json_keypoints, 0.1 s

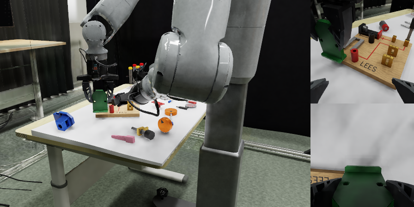R 459 -30 80, 1 0 -100, 84 54 0, 56. L 333 -31 89, 76 -42 -49, -49 -87 -1, 79. Camera -139 736 389, 41 -85 -32, -90 -43 0
{"right": {"points": [458.0, -29.9, 199.5, 426.9, -50.8, 79.4, 491.1, -10.1, 79.7]}, "left": {"points": [241.6, 19.8, 147.9, 308.6, -73.8, 88.0, 357.2, 12.1, 89.4]}}

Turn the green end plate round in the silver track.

{"right": {"points": [458.3, -29.5, 198.7, 441.5, -31.2, 78.6, 476.0, -27.6, 78.7]}, "left": {"points": [241.8, 19.8, 147.9, 308.7, -73.9, 88.1, 357.4, 12.0, 89.4]}}
